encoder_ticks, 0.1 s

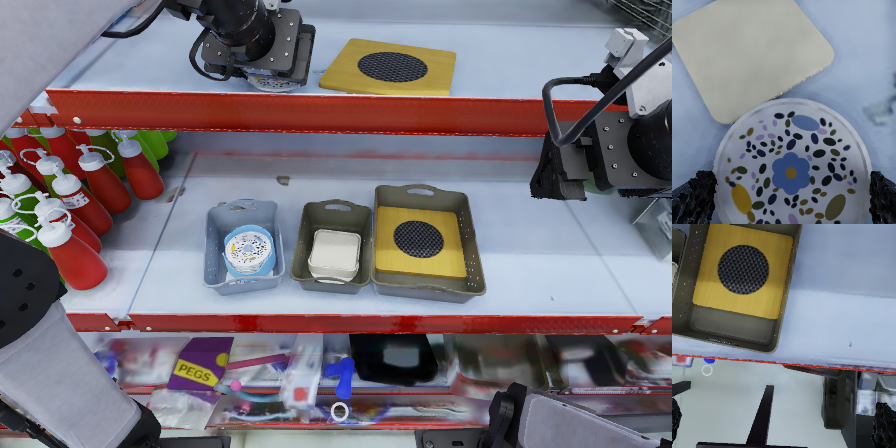R joints -22 63 92 -92 -11 -21, 191 -272 309, 49 1 -87, 1 -100 -1, 94. L joints -28 96 116 -68 -10 -11, 385 61 340, 66 -16 -74, -24 -97 0, 77. Camera -82 -1 548, 68 -4 -73, -3 -100 2
1795,2761,3093,1000,1925,1813,94,1730,3143,3363,1278,1939,1926,77

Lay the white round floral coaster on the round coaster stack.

1795,2761,3093,1000,1925,1813,94,1718,3112,3383,1282,1911,1925,72
